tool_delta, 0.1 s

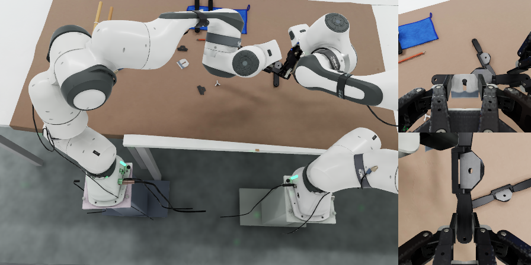R 330 963 645, -16 97 18, 44 -9 89, 24. L 227 908 671, 29 74 61, 89 3 -45, 44. Camera 1114, 1 93 37, 100 -1 0

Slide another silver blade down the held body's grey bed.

R500500500500500500476 L503521521500502498460
